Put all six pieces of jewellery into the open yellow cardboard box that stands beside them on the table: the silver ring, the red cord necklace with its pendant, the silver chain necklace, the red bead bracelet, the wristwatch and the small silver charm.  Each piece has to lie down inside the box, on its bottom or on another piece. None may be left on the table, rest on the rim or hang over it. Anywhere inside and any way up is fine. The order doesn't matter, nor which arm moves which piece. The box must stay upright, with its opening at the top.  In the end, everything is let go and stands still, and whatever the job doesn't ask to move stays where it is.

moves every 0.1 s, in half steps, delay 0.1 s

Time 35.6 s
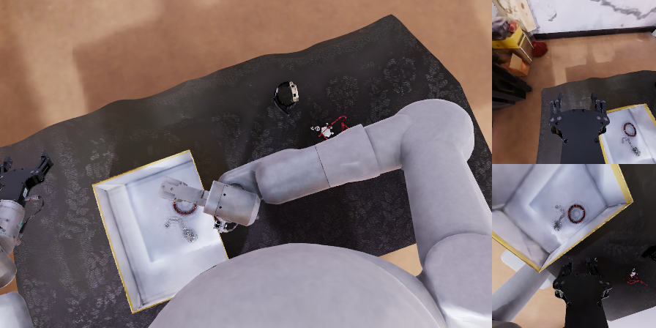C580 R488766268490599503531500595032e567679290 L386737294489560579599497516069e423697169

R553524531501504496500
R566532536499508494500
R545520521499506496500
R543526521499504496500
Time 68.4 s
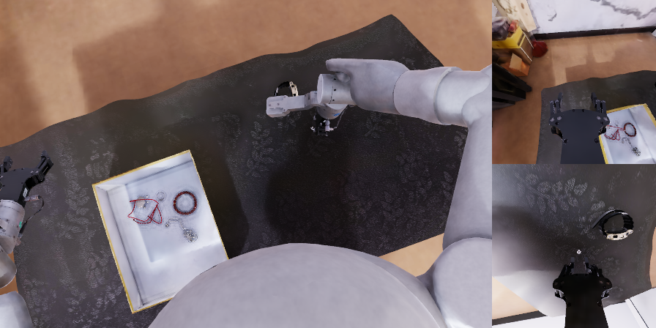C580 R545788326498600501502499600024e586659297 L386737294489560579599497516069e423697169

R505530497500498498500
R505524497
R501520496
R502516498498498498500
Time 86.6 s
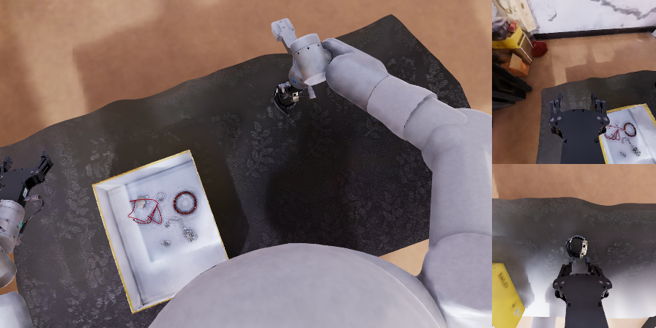C580 R529782345496599511594500533032e580678289 L386737294489560579599497516069e423697169

R504514509
R505510507500504500500
R505508505
R503508505
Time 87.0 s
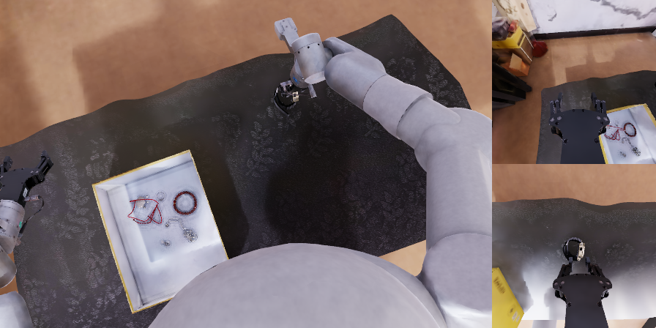C580 R530784347497599511595500532032e577679289 L386737294489560579599497516069e423697169

R503508505500502500500
R503508507
R503506505500502500500e490492508
R502502502
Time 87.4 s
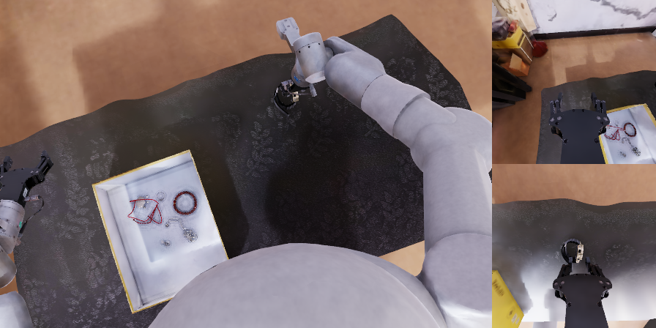C580 R531786347497599510595500530032e576679289 L386737294489560579599497516069e423697169

R503498505
hold
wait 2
R498510508500508500500
R497520514500514500500
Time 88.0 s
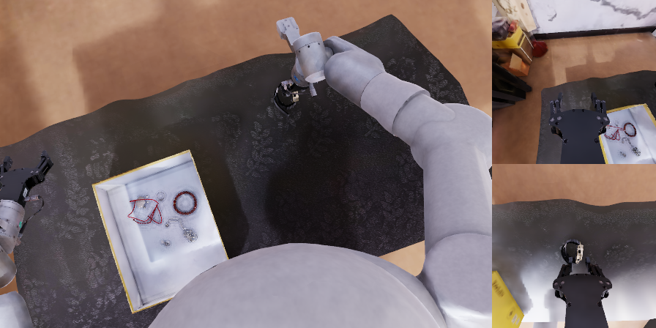C580 R531786348497599510596500530032e575678290 L386737294489560579599497516069e423697169

R493526507498514500500
R496524501498512500500
R496520497500508500500
R498518498
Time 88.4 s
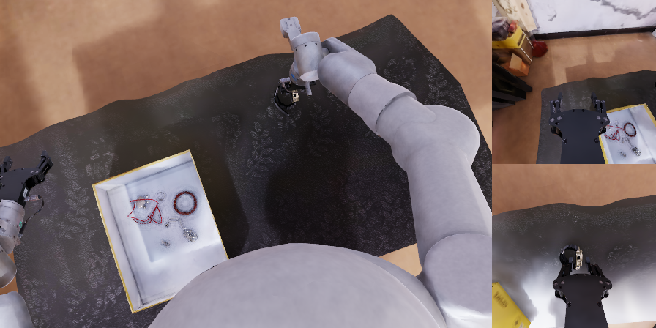C580 R531790350499599510598499521032e568680289 L386737294489560579599497516069e423697169

R496516497
R498514498
R498512498
R500512498
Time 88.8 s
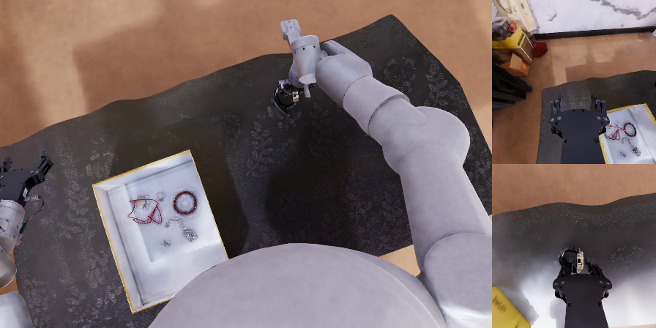C580 R530793350498599510598499520032e565681289 L386737294489560579599497516069e423697169

R500512498
R500510498
R498506498500500500492
R498504498500500500492
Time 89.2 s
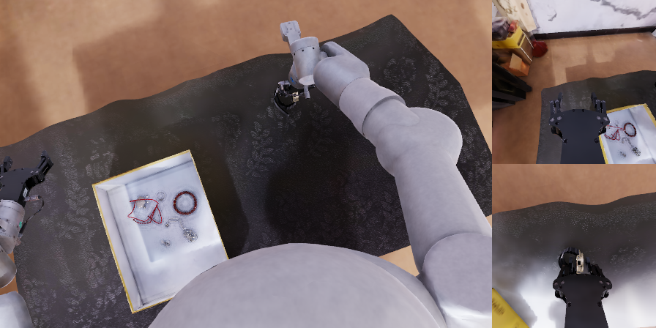C580 R531795350498599510598499520032e563681289 L386737294489560579599497516069e423697169

R498502498500500500484
R498502498500500500484
R500502498500500500486
R500502498500500500491
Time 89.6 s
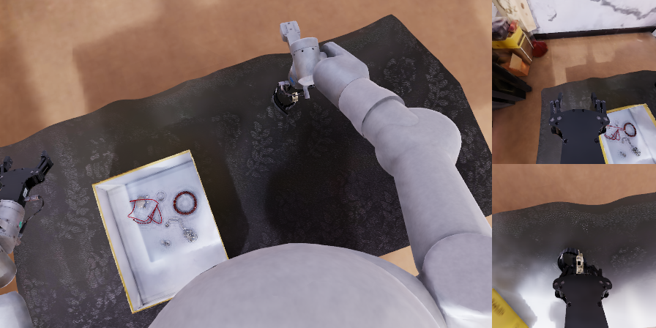C580 R530795350498599511598499520014e562681289 L386737294489560579599497516069e423697169

R500502498500500500493
R500500498498500500494
R500500498498500500495
R500500498500500500495
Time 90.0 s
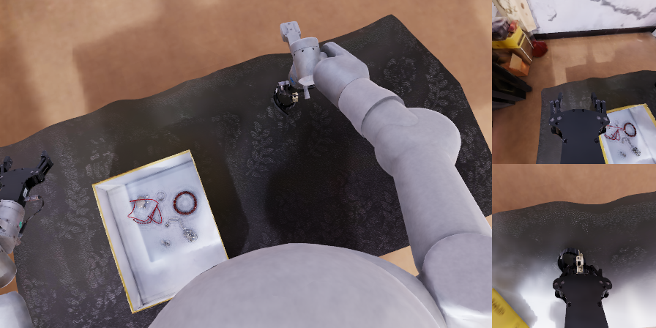C580 R531795349498599510598500520012e562681289 L386737294489560579599497516069e423697169

hold
hold
hold
hold
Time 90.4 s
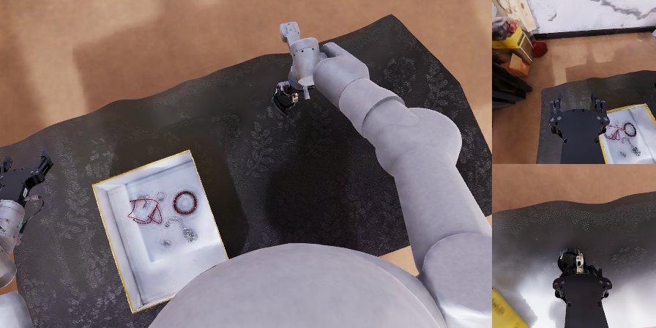C580 R530795349498599510598500520012e564681289 L386737294489560579599497516069e423697169

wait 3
R497480495500498500490
R492458490500494500490
R478444467500486502490
R462438443502478502490
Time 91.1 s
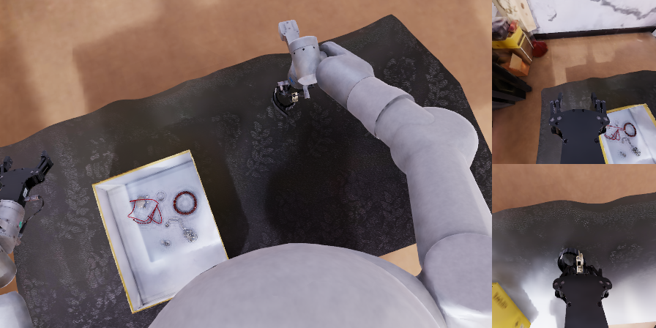C580 R529790347499599510597499523012e570680289 L386737294489560579599497516069e423697169

R452436425502474502490
R449436420500472502490
R445434419499472504490
R446434422501472504490
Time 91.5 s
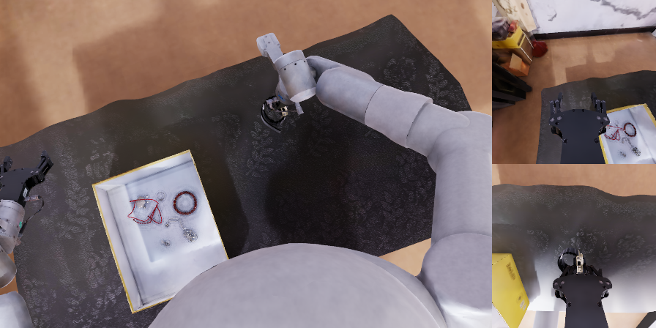C580 R518775331495599510591500542011e583678287 L386737294489560579599497516069e423697169

R447434420502472502490
R447436418502472502490
R450456427502476502490
R458476436502480500490
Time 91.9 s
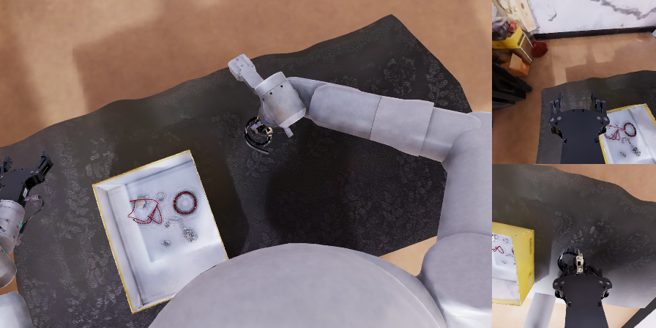C580 R508763315492599510582501558011e586678287 L386737294489560579599497516069e423697169

R458486436500482500490
R468492455500486502490
R468496457500486502490
R464500446500484500490
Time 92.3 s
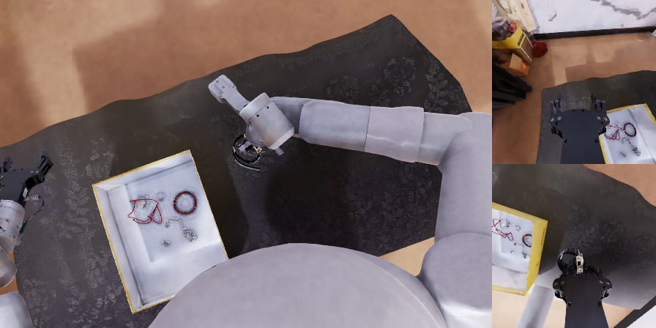C580 R502761306491599510576500566011e584678287 L386737294489560579599497516069e423697169

R455500432500482502490e469500510
R469500453500488502490e479492514
R469498459502486500490
R463498450502484500490
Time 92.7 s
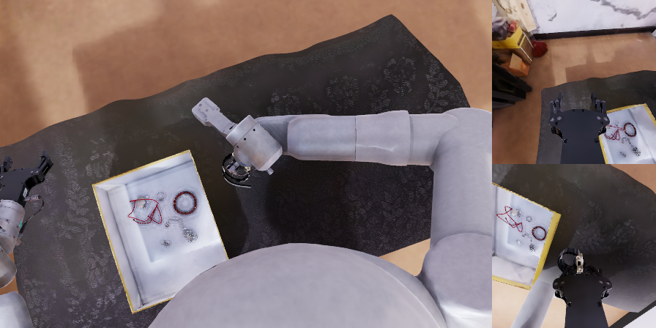C580 R496761296490599509569501572011e580679288 L386737294489560579599497516069e423697169

R454498434500482502490
R470500455500488502490
R469500453500486502490e467492512
R464502444500484500490e456490514
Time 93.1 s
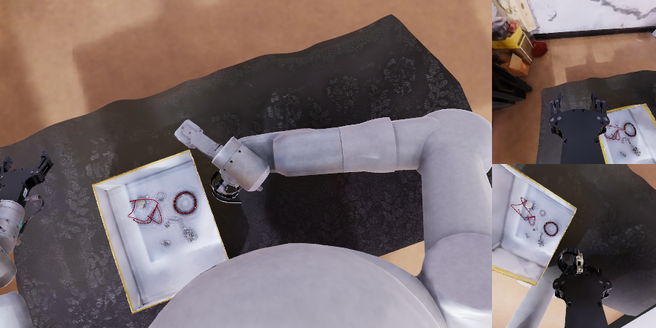C580 R489761285488599508562501579011e573681288 L386737294489560579599497516069e423697169

R454496436502480500490
R469498459502486500490
R468498455500488502490
R464500446500484502490e454492507
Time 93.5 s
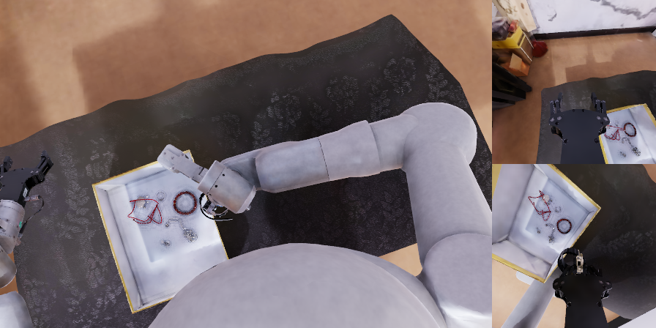C580 R482761275487599508553500585011e565680289 L386737294489560579599497516069e423697169

R457500432500480502490e440488506
R471498462502486500490
R471500460502488500490
R465502450502486500490
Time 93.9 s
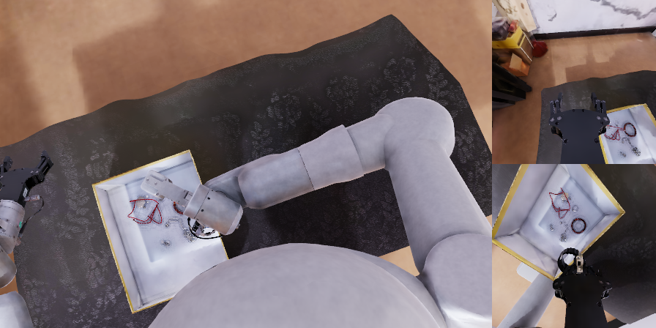C580 R476761265486599507544500590011e557679290 L386737294489560579599497516069e423697169

R456502434500482502490e436494493
R470502455500486500490e449484500
R473512464504486501490
R466524454502484500490
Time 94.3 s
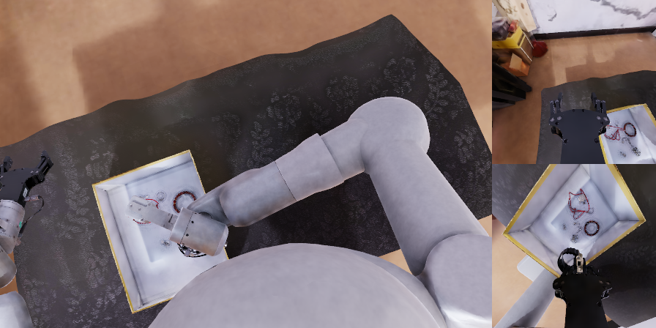C580 R469762256484599506535500594011e547679287 L386737294489560579599497516069e423697169

R462530435500482500490
R476520458500488500490
R489538475500490500490
R490560488502488500490
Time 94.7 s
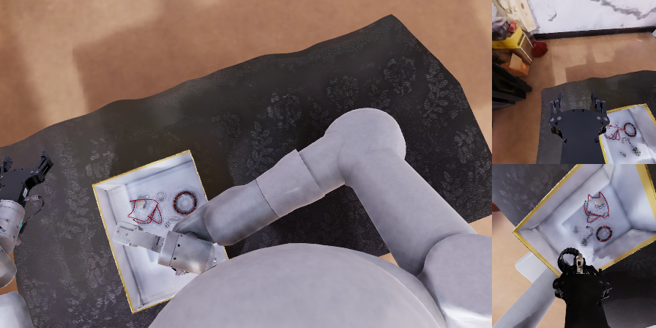C580 R464768248483598505526500597011e540682283 L386737294489560579599497516069e423697169

R494568480500486500490
R495546485500490500490e498528471
R499538494e506530471
R500538492
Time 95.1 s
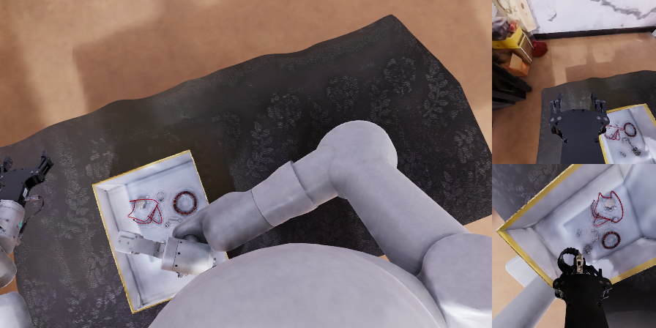C580 R463778246483598504519499598011e539685279 L386737294489560579599497516069e423697169

R503536496
R501528496
R498524498e506520479
R498520498e509522477
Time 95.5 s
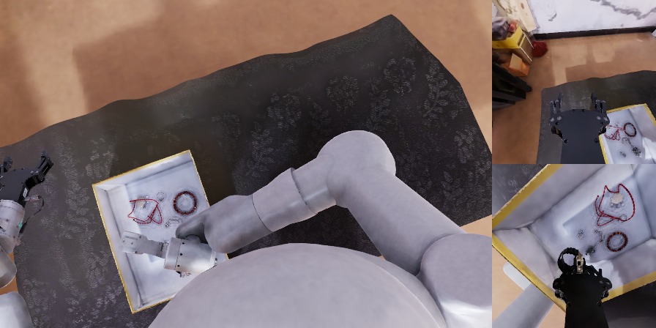C580 R463785246483598505519499598011e539689276 L386737294489560579599497516069e423697169

R502516492
R503514496
R500512500
R498510498
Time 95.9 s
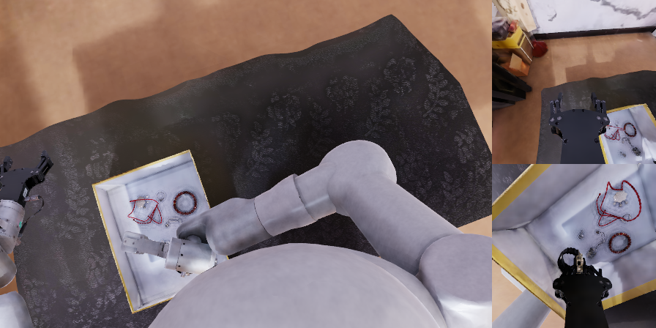C580 R463788245483598504520500598011e540691273 L386737294489560579599497516069e423697169

R498510498e507516483
R499510496e510518480
R502508492496502499519
R500502498498502500519
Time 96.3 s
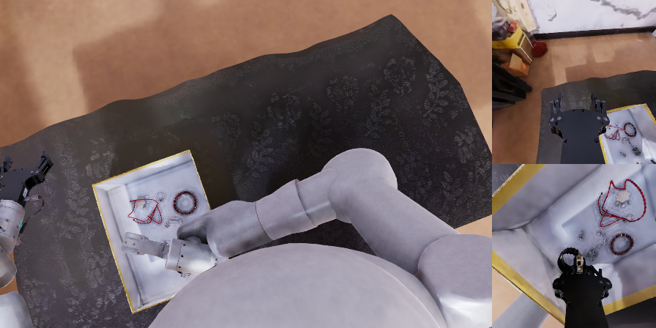C580 R463789245483598503520500598013e541693271 L386737294489560579599497516069e423697169

R500500502500500500516
hold
hold
hold
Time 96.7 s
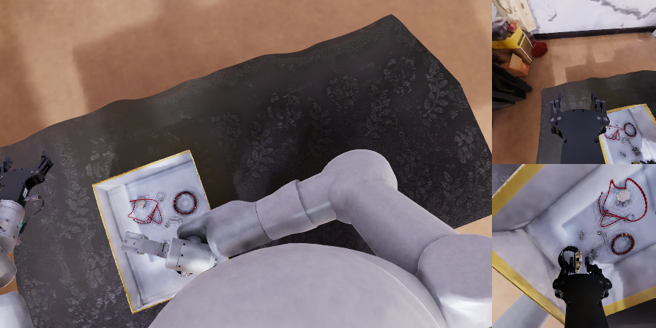C580 R463789245483598503520500598029e541693271 L386737294489560579599497516069e423697169

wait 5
R500470500
R500442500
R492418511501500504540
R489410522501500506540
R483410542502500513528
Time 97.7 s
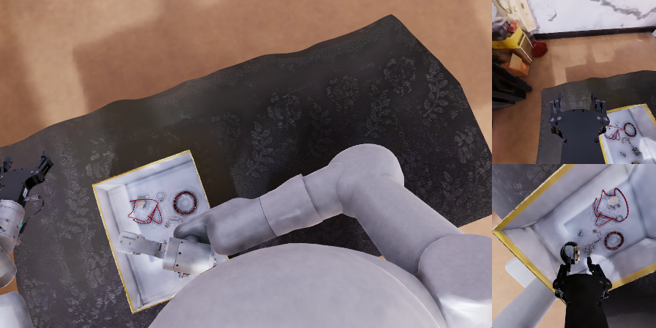C580 R462775247482598504519500598059e545691275 L386737294489560579599497516069e423697169

R478416557503502517510
R478422567505502515500
R476424569505500515500
R485454542502500509500
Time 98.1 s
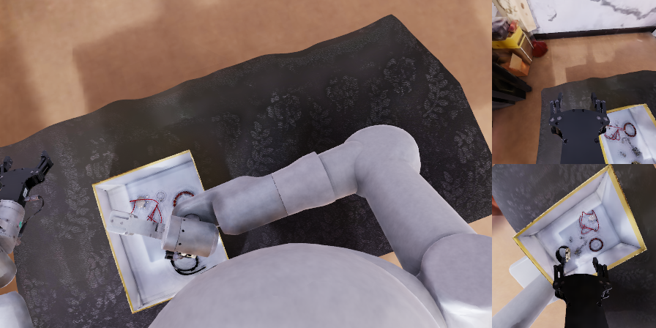C580 R458759258471596506519500598068e549687282 L386737294489560579599497516069e423697169

R494484517
hold
hold
hold
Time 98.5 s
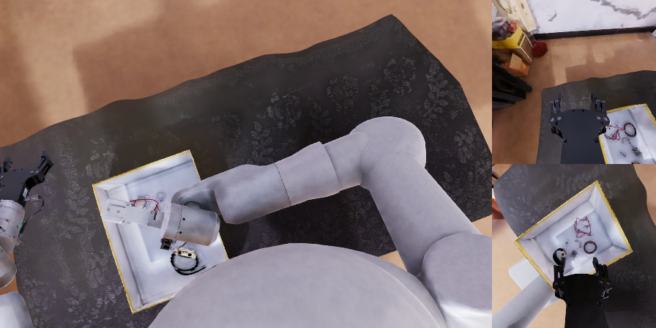C580 R458757260470595506520500598068e550685284 L386737294489560579599497516069e423697169

hold
hold
hold
hold
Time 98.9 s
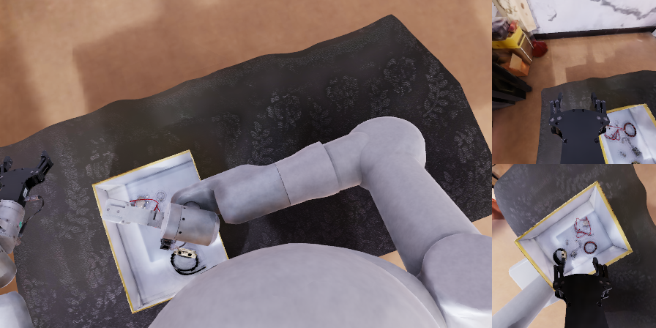C580 R457757260470595506520500598068e550685284 L386737294489560579599497516069e423697169

hold
hold
hold
hold
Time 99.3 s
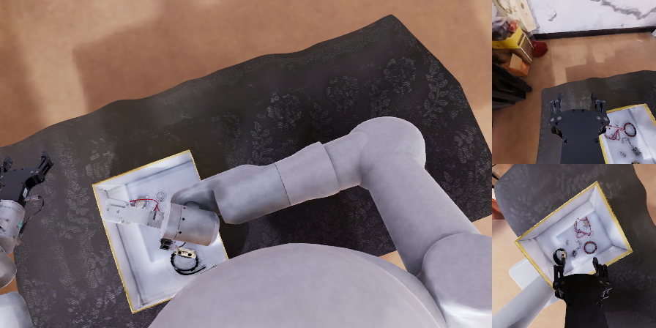C580 R457757260470595506520500598068e550685284 L386737294489560579599497516069e423697169

hold
hold
hold
hold
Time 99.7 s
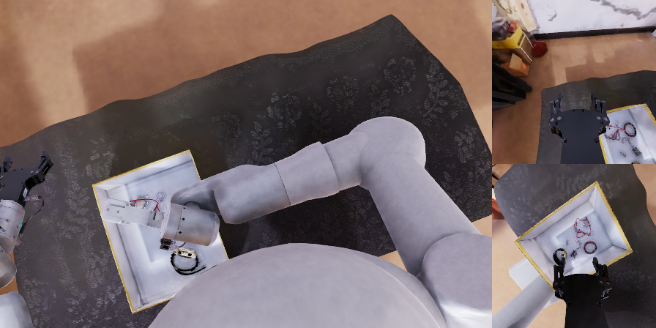C580 R457757260470595506520500598068e550685284 L386737294489560579599497516069e423697169

done
